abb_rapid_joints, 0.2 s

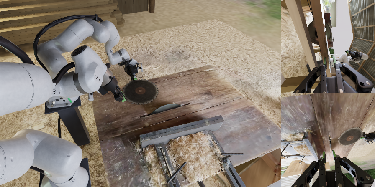R joints 52 -36 -11 -162 -36 140 -111, 329 -61 254, 42 0 -91, -1 100 0, 30. L joints 25 65 7 -90 -68 74 71, 512 317 4, 2 -100 0, 0 0 100, 28. Camera 228 -650 899, 22 66 -72, 95 -32 0
T_ROB_R: MoveAbsJ [52.2,-35.9,-10.6,-161.8,-36.3,139.7,-111.2], vmax, fine, tool0;
T_ROB_R: g_MoveTo 30.3;
T_ROB_L: MoveAbsJ [24.7,65.2,7.3,-90.3,-67.6,73.7,71.2], vmax, fine, tool0;
T_ROB_L: g_MoveTo 28.2;

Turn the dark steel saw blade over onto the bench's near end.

T_ROB_R: g_MoveTo 30.2;
T_ROB_L: MoveAbsJ [24.6,64.9,7.2,-90.8,-67.7,74.1,71.3], vmax, fine, tool0;
T_ROB_L: g_MoveTo 25.2;
